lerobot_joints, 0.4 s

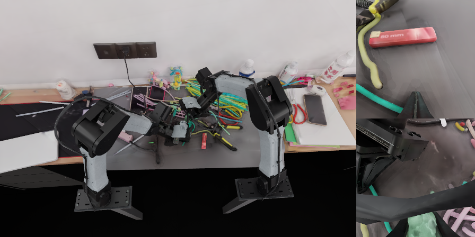R joints 26 120 82 -49 -40 -83, 310 -41 61, -23 61 -76, 94 35 -1, 19. L joints -40 113 50 4 42 55, 222 -26 14, -15 -76 -64, -96 25 -8, 0. Camera -146 24 861, 49 -2 -87, -6 -100 -1
{"right_j1.pos": 26.0, "right_j2.pos": 119.5, "right_j3.pos": 82.4, "right_j4.pos": -48.7, "right_j5.pos": -40.3, "right_j6.pos": -83.1, "right_grip.pos": 19, "left_j1.pos": -40.0, "left_j2.pos": 112.6, "left_j3.pos": 49.5, "left_j4.pos": 3.7, "left_j5.pos": 42.2, "left_j6.pos": 54.7, "left_grip.pos": 0}

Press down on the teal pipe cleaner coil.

{"right_j1.pos": 25.9, "right_j2.pos": 119.5, "right_j3.pos": 81.1, "right_j4.pos": -48.5, "right_j5.pos": -40.3, "right_j6.pos": -83.4, "right_grip.pos": 14, "left_j1.pos": -40.1, "left_j2.pos": 113.1, "left_j3.pos": 50.0, "left_j4.pos": 3.3, "left_j5.pos": 40.6, "left_j6.pos": 55.0, "left_grip.pos": 0}
